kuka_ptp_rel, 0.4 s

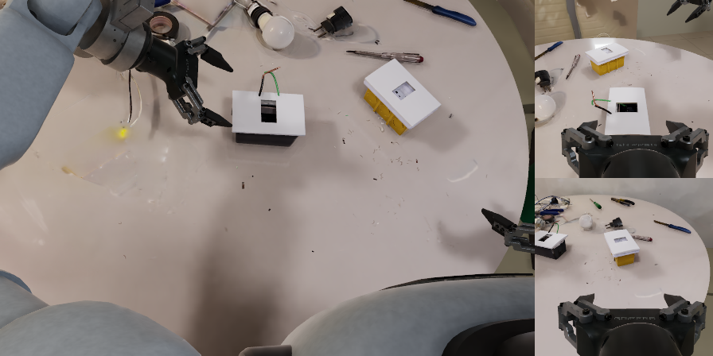R joints -121 72 70 135 20 -33 -38, 298 -329 135, 77 24 -59, 29 -96 -3, 102. L joints 29 -50 10 -72 -17 7 78, 497 71 99, -7 -82 -57, -100 9 0, 102. Camera -5 200 850, 42 -20 -88, -10 -98 18

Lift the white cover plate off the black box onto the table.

L: PTP_REL {A1 0.08, A2 -2.85, A3 1.34, A4 1.24, A5 1.31, A6 -0.03, A7 -2.06}
